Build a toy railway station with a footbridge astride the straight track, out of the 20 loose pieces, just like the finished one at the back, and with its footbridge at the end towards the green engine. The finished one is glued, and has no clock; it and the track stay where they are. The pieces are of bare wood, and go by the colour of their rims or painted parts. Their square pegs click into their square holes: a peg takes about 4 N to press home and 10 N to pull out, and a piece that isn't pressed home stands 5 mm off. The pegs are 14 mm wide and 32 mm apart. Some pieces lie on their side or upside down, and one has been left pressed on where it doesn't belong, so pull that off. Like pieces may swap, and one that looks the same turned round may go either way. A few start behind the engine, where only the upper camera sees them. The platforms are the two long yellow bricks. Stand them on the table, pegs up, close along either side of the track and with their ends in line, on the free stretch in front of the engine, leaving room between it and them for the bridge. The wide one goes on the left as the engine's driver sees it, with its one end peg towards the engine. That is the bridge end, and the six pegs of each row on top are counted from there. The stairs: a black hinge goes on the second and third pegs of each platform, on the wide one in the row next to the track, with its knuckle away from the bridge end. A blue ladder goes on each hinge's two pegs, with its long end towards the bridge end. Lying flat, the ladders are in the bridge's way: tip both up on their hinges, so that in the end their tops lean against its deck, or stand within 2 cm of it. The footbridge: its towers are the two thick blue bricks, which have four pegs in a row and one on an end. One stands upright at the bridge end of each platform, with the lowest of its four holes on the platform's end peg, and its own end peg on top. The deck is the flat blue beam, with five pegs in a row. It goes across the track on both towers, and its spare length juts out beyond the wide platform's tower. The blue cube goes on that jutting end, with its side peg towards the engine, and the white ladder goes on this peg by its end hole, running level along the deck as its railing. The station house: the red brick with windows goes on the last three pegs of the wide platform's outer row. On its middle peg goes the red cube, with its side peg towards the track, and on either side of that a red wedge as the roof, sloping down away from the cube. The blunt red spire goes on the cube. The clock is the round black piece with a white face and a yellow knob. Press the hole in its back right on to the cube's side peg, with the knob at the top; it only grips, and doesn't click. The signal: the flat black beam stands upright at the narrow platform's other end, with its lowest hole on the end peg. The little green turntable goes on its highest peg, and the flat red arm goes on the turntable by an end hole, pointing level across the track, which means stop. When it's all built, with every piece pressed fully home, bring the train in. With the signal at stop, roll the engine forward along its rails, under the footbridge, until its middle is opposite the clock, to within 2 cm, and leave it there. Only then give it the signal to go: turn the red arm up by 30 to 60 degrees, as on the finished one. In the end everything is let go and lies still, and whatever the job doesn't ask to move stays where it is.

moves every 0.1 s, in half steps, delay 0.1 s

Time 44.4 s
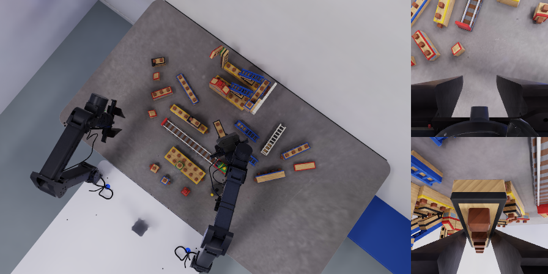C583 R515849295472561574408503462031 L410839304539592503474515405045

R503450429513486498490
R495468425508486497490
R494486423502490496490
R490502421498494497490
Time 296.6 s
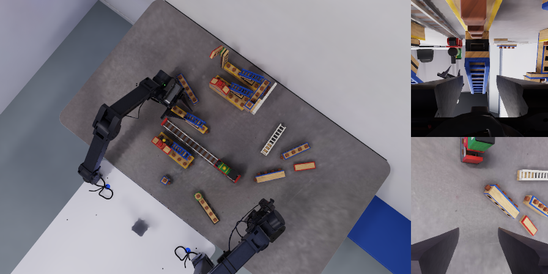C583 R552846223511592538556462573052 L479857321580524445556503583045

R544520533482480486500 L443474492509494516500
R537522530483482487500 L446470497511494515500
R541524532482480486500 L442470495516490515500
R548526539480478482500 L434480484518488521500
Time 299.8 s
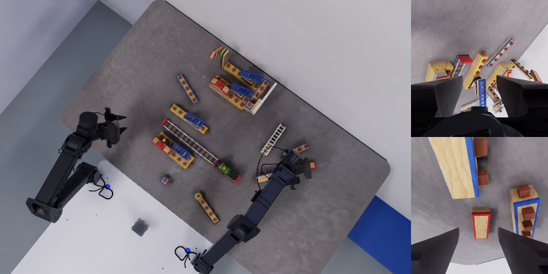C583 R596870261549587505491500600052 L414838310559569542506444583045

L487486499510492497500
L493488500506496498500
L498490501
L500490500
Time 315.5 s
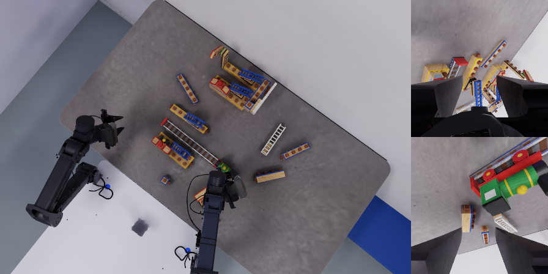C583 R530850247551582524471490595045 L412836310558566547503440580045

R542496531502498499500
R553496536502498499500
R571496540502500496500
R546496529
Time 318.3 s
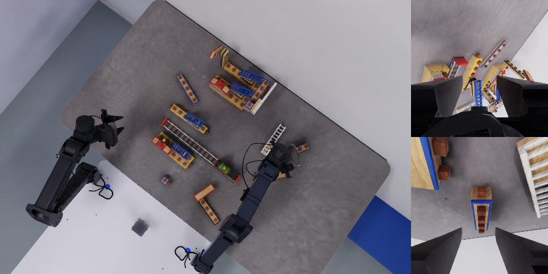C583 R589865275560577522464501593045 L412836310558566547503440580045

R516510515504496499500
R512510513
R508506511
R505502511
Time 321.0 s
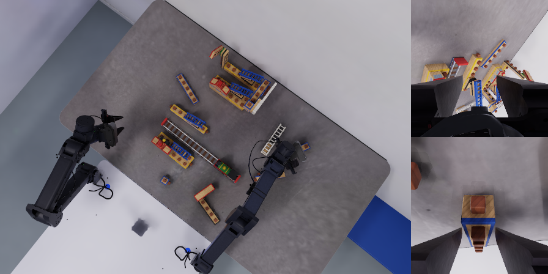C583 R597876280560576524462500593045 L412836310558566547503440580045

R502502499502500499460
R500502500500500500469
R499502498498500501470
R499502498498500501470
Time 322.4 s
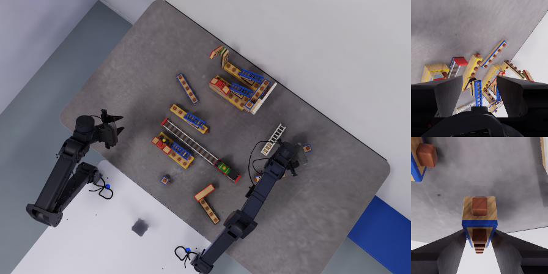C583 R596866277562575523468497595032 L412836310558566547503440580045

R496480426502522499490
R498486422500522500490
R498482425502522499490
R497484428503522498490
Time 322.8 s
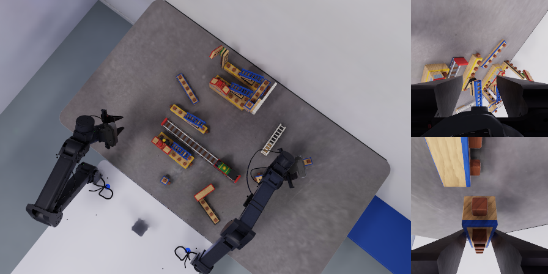C583 R594864263564576515480498598032 L412836310558566547503440580045

R498490425502522496490
R498492422500522497490
R498492425500522497490
R497502428502524496490
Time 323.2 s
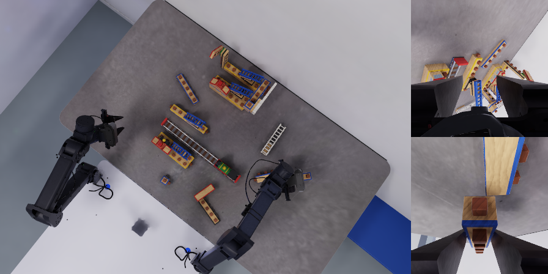C583 R593864248564577506492499600032 L412836310558566547503440580045

R497512431502526496490
R498514440500524497490
R503520463499520496490
R505522484501516494490
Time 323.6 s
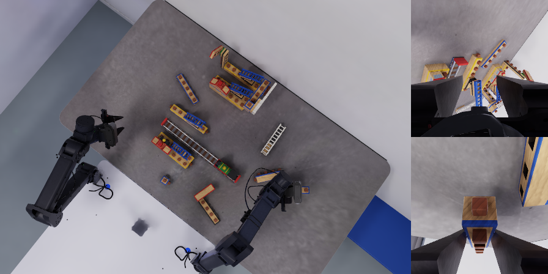C583 R591868237563578497505500600032 L412836310558566547503440580045

R505526494501512494490
R502524496499508496490
R503512498499506496490
R503508498501506494490
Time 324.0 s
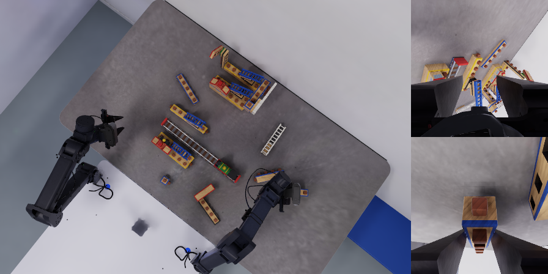C583 R591873235563577493510501600032 L412836310558566547503440580045

R503508498501504494490
R503510498
R502510499
R503510498
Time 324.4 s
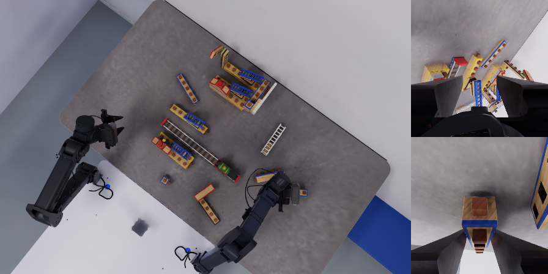C583 R591876235564577493511500599032 L412836310558566547503440580045

R503506498
R500504497
R498504497
R498504497
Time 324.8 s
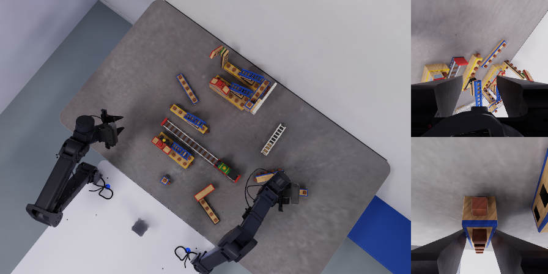C583 R592877235565576493511500599032 L412836310558566547503440580045

R498502497
R499502498
R498504497
R498502497
R499502498
hold
R499504498
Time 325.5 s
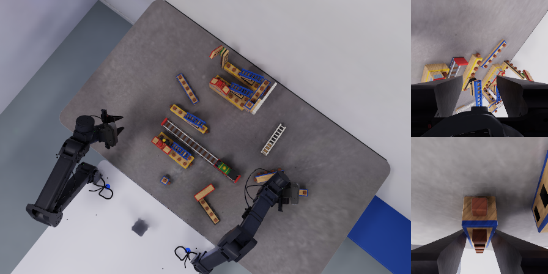C583 R592877235565575493511500599032 L412836310558566547503440580045

hold
R499502498500502503518 L511514495491510501500
R499502498500500503518 L523526488482522506500
R497498500498500501516 L531532482475532506500
R504486505502498496500 L533532481474534504500
R493464507 L534534478473534500500
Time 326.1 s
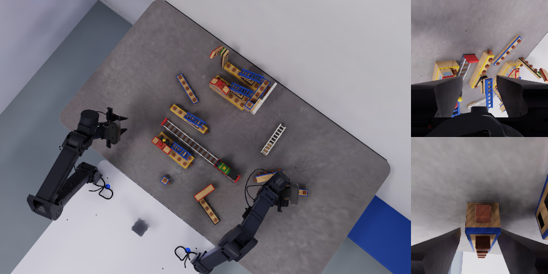C583 R591878234564577491512501599048 L416841309561573532515450585045

R483444507499496496500 L535534477472532498500
R485436506490486497500 L534532475470532497500
R494444502480476497500 L534530475470532497500
R504456499474468499500 L534532475469530495500
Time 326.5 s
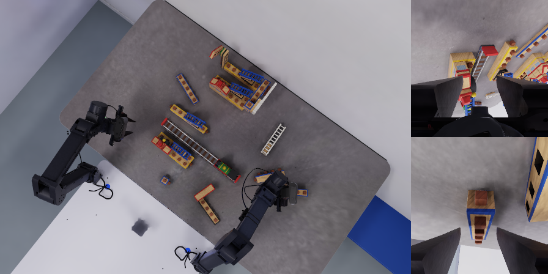C583 R588871235564576493507503600048 L422848306565576507531466589045

R508462501472464498500 L534532475468530494500
R511466502472462498500 L533532474466528490500
R511466502472462498500 L533530474465526489500
R511468505473462497500 L533530471463524487500
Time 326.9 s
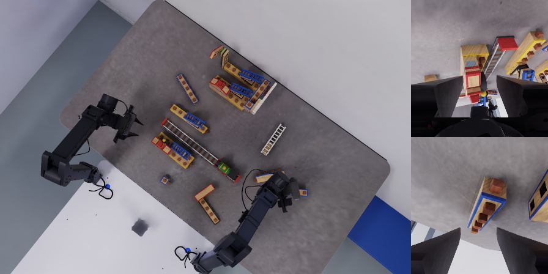C583 R589867235565576493486521597048 L429854304567572481545482587045

R511468505474462499500 L534530473463524487500
R511470505474462499500 L539534469462522485500
R511472505473464500500 L543536467462520485500
R509474506473464500500 L527522473475512489500
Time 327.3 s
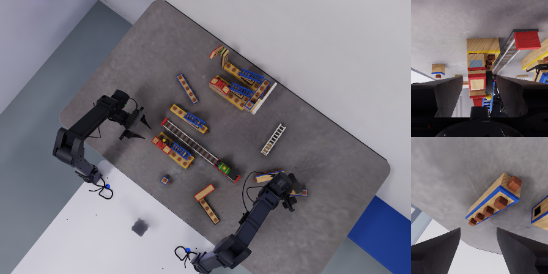C583 R590863235566575495465536586048 L436862300567560457556496583045

R509476506473462500500 L510506483488504494500
R510482503473462500500 L501496492
R511482505473462500500 L500498490
R512482506474464499500 L500500490
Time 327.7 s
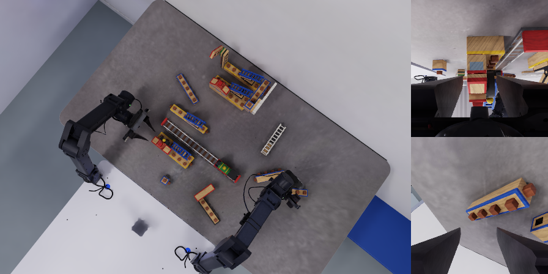C583 R591862235565576496447549569048 L438864298568555452558499581045

R510484507473464500500 L499500491
R509488506474464502500 L500500493
R509490506472462503500 L498500494
R509490506474462502500 L499500496
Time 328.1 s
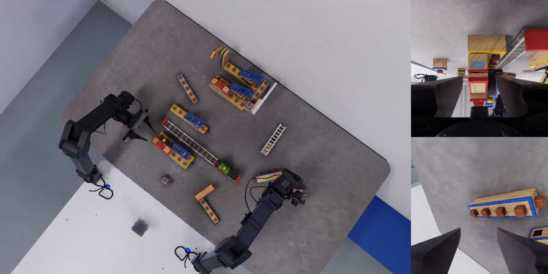C583 R593861235565576497434558547048 L438863298568554451558500581045

R509492506474462502500
R507492507474462502500
R509490506474462502500
R510490507474462502500
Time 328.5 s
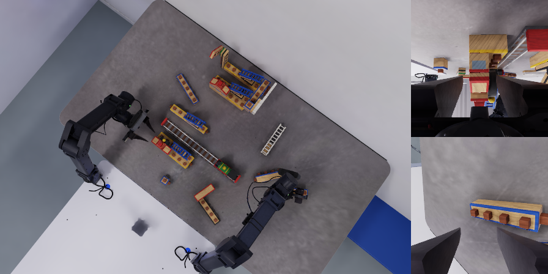C583 R594861235564577498425563520048 L438863297568554451558501581045

R510490507474462502500
R507492507474462502500
R507492507475462503500
R507492507475462503500
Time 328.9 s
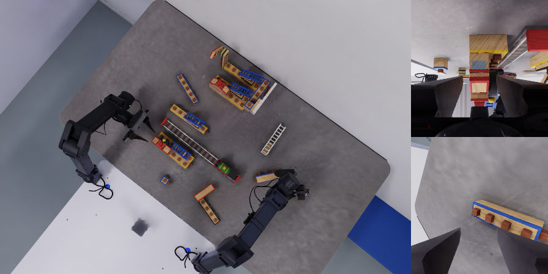C583 R595861235563578498422562493048 L438863297568554451558501581045

R507492507475462503500
R507494507475462503500
R507494507475462503500
R507496507475460503500
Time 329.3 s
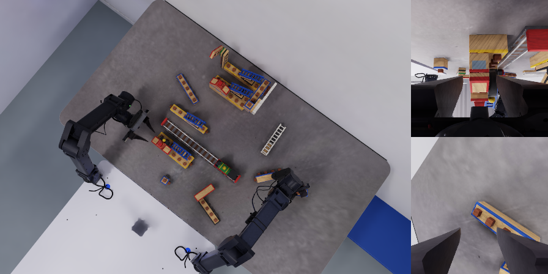C583 R596861235561579498425557466048 L438863297568554451558501581045

R507496507475460503500
R507498507475460503500
R507500507475462503500
R507500507476462505500
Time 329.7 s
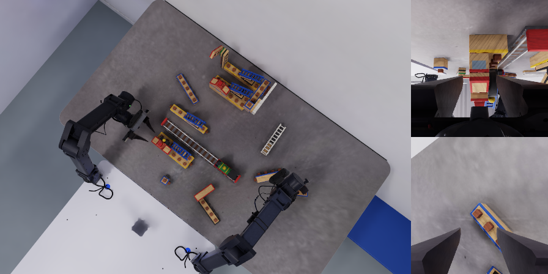C583 R597862234559581499434547441048 L438863297568554451558501581045

R507502507476460505500
R506504505476460505500
R506506505475460506500
R506506505475460506500
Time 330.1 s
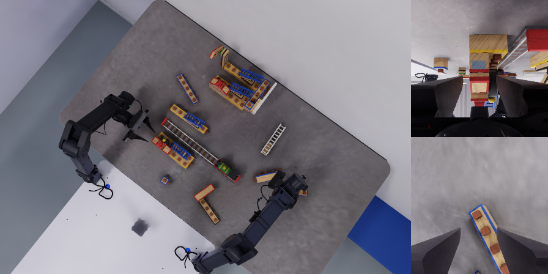C583 R598864234557582499448534421048 L438863297568554451558501581045

R505508506476460508500
R505508506477460506500
R505510506477460506500
R504504505485474503500
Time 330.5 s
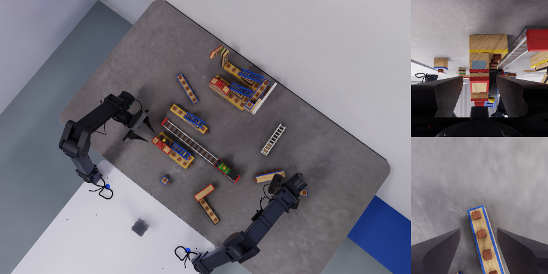C583 R599866234554584498467519408048 L438863297568554451558501581045

R504504505488478504500
R505504506488476504500
R506508505485474506500
R504504505491482504500
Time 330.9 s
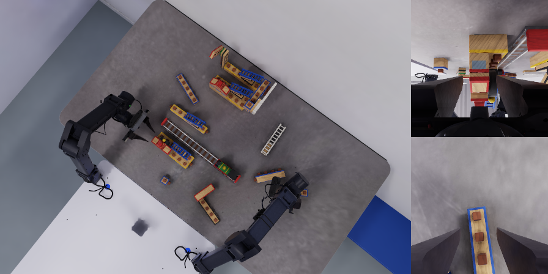C583 R600868234552585497479510403048 L438863297568554451558501581045

R500500503497490502500
R498496504
R499496506
R499494506
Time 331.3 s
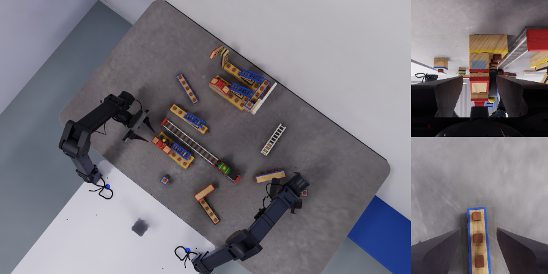C583 R600869234551586497484506401048 L438863297568554451558501581045

R499494506
R501494504
R500494503
R501494502
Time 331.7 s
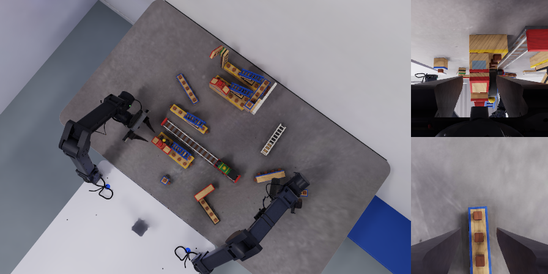C583 R600869234550586498485506401048 L438863297568554451558501581045

R501496502
hold
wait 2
R507518500497496502500 L513510491
R513532501494494502500 L523518484497502500500
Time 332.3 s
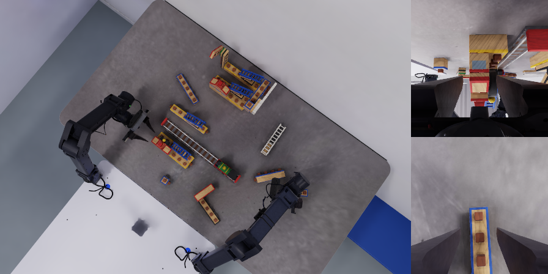C583 R600868234551586499486507401048 L439864297568554450559501581045

R513542498494492502500 L527520483
R512538499496494501500 L523516488498500497500
R507524500 L516510495
R504522499 L513508498
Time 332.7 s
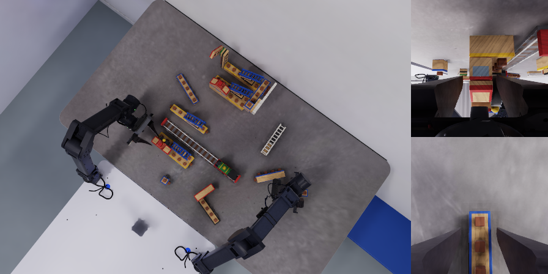C583 R603874234550586498489504401048 L443867293567553448560502580045

R503522498 L512508496
R505524496 L513508493
R503526498 L512508496
R503526498 L512506496
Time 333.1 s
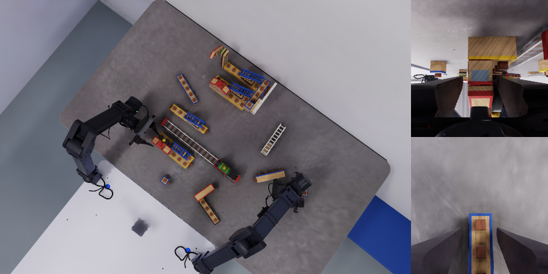C583 R604876234551586499490504401048 L445869292568552448560502580045

R503526498 L512506496
R502518496498500501460 L508504497500498500460
R499512496498500501460 L506502501500498500460
R498510497498500501466 L502500503500498500469
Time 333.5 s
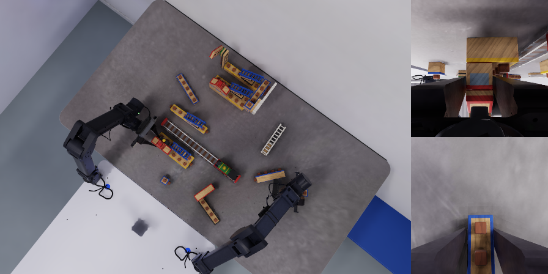C583 R605878234551586499490504401033 L446870291568552448560502580032

R498510497498500501470 L502500503500498500470
R498510497498500501470 L502500503500500500470
R498510497498500501470 L502500503500500500470
R498510497
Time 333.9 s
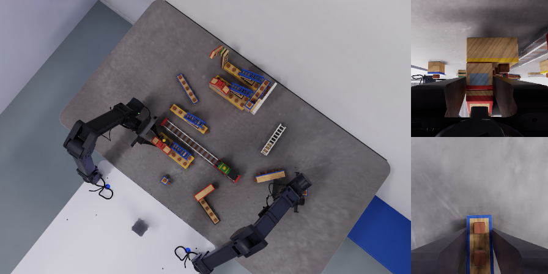C583 R605878234551586499490504401032 L446870291568552448560502580031

R499508498
R499508498
R499508498
R499506498
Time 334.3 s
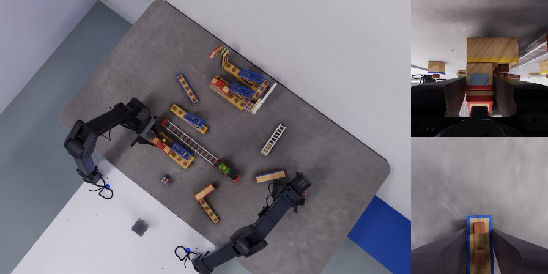C583 R605878234551586499490504401032 L446870291568552448560503580031

R499506498
R499506498
R497506500
R497506500
R499506498
R499506498
R497506500
R497506500
R497506500
R493480500 L500494500
R489458498503500500490 L500488500
R465444496506500501490 L496490505
R448432496512500499490 L495490511
R445432503516500495490 L493492515
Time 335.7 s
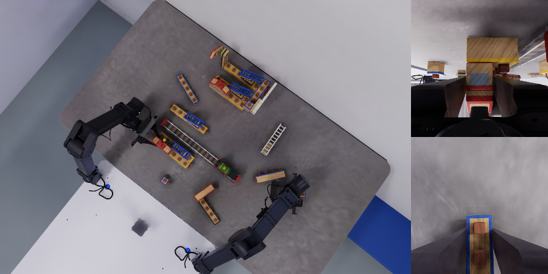C583 R600875232549587498490503401032 L446869292567553448560502580031

R442436505519500496490 L488492514
R442438502521500495490 L482492513
R441436503523500494490 L478492514
R463448507518502494490 L485490506
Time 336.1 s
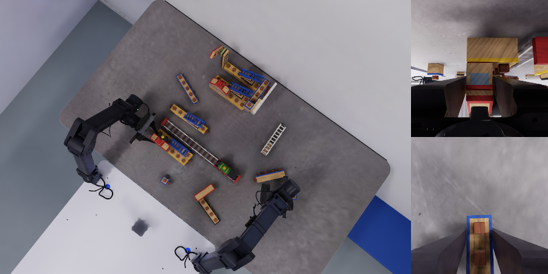C583 R588867231548587506491512401032 L444869295567554449560502580031

R461450508518500494490 L485490506
R448448503521500495490 L483490507
R435438505525498494490 L480490510
R460446509523500494490 L486490505
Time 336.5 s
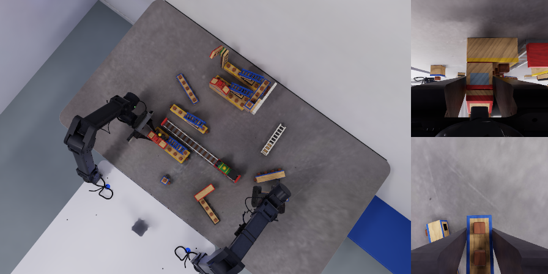C583 R578861230548586514492521402032 L441870298567554449560502580032

R458454511524500495490 L486490505
R447454509525498497490 L483488507
R431446513529496496490 L478488511
R456454515524498495490 L485490506
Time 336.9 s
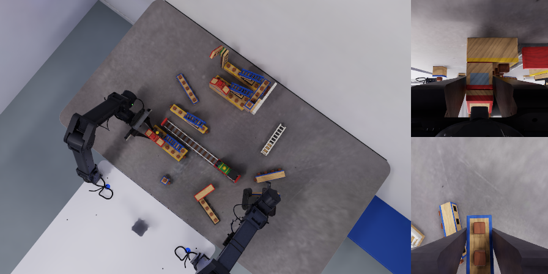C583 R567856230548584525494531405032 L438870300567554449560502580032

R455460516524498500490 L488490501
R442462515527496500490 L490488500
R425458520531492502490 L488488504
R451464518526496501490 L491490501496498498490
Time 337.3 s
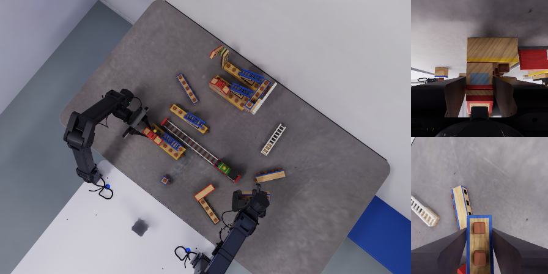C583 R556853231546581536496542409032 L436870302567554449560501580032

R452468520525496504490 L496490498
R440470523527494507490 L499490496495498496490
R422470529531490509490 L499490496495498496490
R450470524524494505490 L499488496
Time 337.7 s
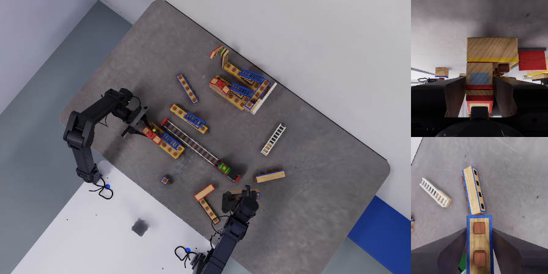C583 R545851234540579547498552415032 L435870302567554449560501580032

R450474524523494508490 L501492494495498496490
R442476525525492511490 L503496493
R424476531526488516490 L504500495
R450474524521492509490 L505500496
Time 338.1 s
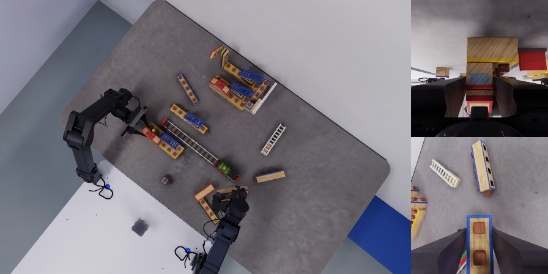C583 R534851237531576557499560420032 L435870302567554449560502580032

R449474525521492512490 L505500496
R440474526521490515490 L505500496
R422474532524486520490 L505500496
R449474522519492513490 L505500496
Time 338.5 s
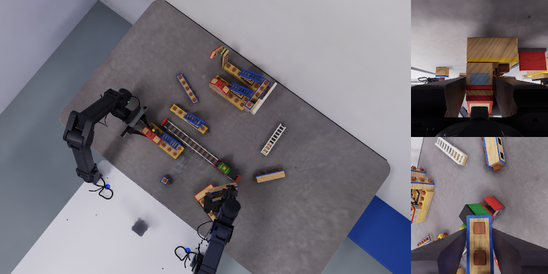C583 R523851240519574564499566425032 L435870302567553449560502580032

R449474522516492515490 L504500495
R440474526517490517490 L503500498
R421476530519486523490
R449474522516492515490
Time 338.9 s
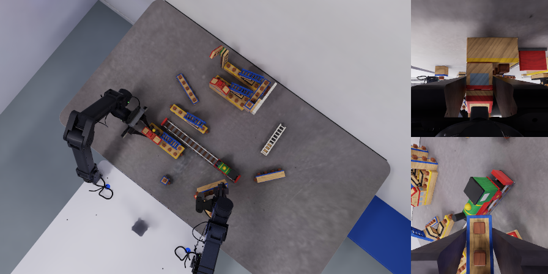C583 R512852243507572569497569428032 L435870302568552449559502581032

R449472522515492517490
R436474524511490519490
R420474529513484525490
R420476529510486527490
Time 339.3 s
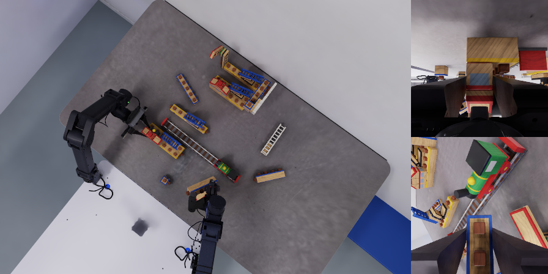C583 R500852246494570571494571429032 L435870302568552449559502581032

R420474533510488530490
R428472530508490529490
R431476535505492534490
R431480541501494539490
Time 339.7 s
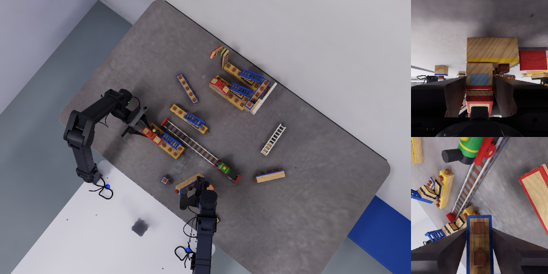C583 R487853249477569568488568427032 L435870302568552449559502581032

R439488542497500544490
R451492541496504545490
R466494542495508544490
R473494542493508542490
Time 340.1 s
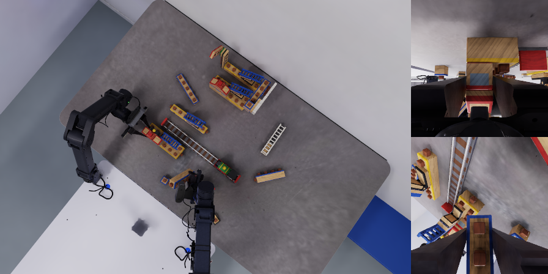C583 R477858255460567562472556422032 L435870302568552449559502581032

R485498541491510541490
R491500539489512540490
R495502538489514540490
R498502538489514540490
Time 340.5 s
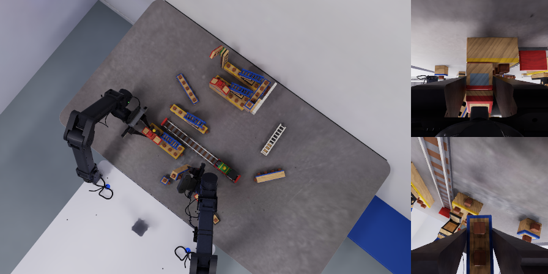C583 R475864260449564558455538419032 L435870302568552449559502581032

R501502539489514540490
R504502539489512540490
R501502539491510536490
R500498534492508530490
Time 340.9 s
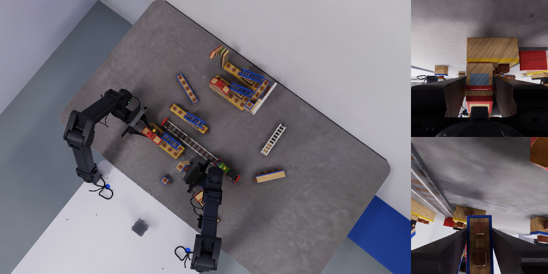C583 R477870265441558555441515421032 L435870302568552449559502581032

R498492531496506525490
R498484524502504516490
R495484521505502511490
R492482520507500507490
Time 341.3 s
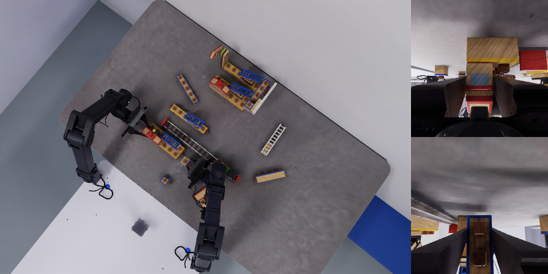C583 R477874268436554554436502423032 L435870302568552449559502581032

R492486520506500505490
R491484521506500505490
R491484521506500505490
R491484521506500505490
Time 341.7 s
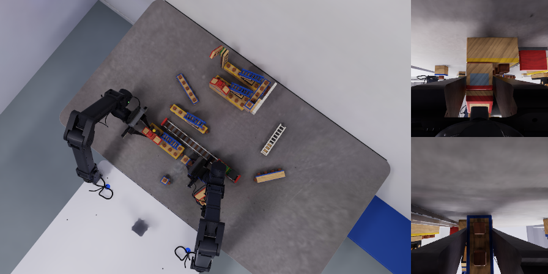C583 R476876269435553554435499424032 L435870302568552449559502581032

R493482517507500503490
R495482514507500500490
R498482511506500498490
R498482511506500498490
